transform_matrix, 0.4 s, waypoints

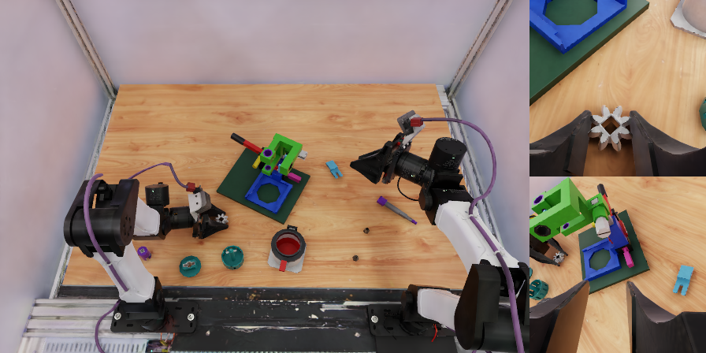R 322 -184 214, 60 78 -17, 68 -61 -40, 37. L 257 159 18, 24 -94 -26, -97 -25 0, 37. Camera -172 22 954, 52 2 -86, 1 -100 -2
right matrix: 0.418 0.683 0.599 0.322 -0.126 -0.610 0.782 -0.184 0.900 -0.402 -0.169 0.214; gripper: 0.037
left matrix: 0.069 -0.969 0.239 0.257 -0.249 -0.248 -0.936 0.159 0.966 0.005 -0.259 0.018; gripper: 0.037

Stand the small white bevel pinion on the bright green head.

right matrix: 0.415 0.682 0.602 0.321 -0.124 -0.613 0.780 -0.184 0.901 -0.399 -0.170 0.213; gripper: 0.038
left matrix: 0.135 -0.938 0.318 0.270 -0.332 -0.346 -0.878 0.161 0.934 0.013 -0.358 0.050; gripper: 0.023
